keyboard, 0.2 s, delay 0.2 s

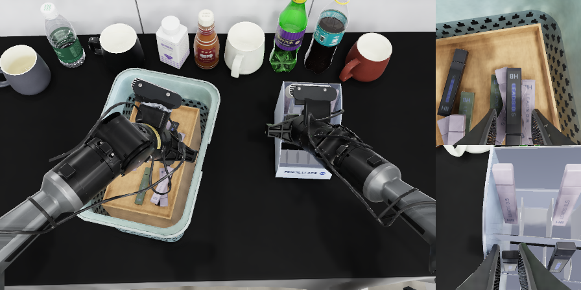R 157 748 384, -16 76 63, 99 15 7, 13. L -86 681 310, 14 89 43, 94 1 -34, 28. Camera 856, 1 91 41, 100 -1 0

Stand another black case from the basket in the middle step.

R> a1 x5 L> x1
